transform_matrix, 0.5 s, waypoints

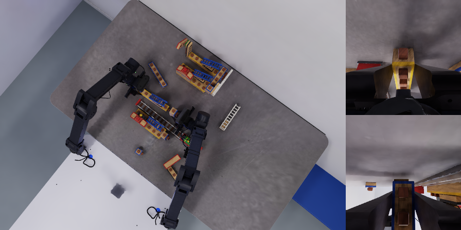R 454 7 33, -3 86 -50, -100 -4 -1, 31. L 449 227 26, 2 -51 -86, 100 3 0, 31. Camera 296 -116 1526, 10 9 -99, 61 -79 -1
right matrix: 0.026 -0.999 -0.034 0.454 -0.503 -0.042 0.863 0.007 -0.864 -0.005 -0.503 0.033; gripper: 0.031
left matrix: -0.027 0.999 0.021 0.449 0.862 0.034 -0.506 0.227 -0.507 0.004 -0.862 0.026; gripper: 0.031

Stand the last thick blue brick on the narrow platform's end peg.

right matrix: 0.021 -0.999 -0.027 0.457 -0.506 -0.034 0.862 0.009 -0.862 -0.005 -0.507 0.030; gripper: 0.000
left matrix: -0.027 0.999 0.020 0.449 0.862 0.034 -0.505 0.227 -0.506 0.003 -0.863 0.026; gripper: 0.000
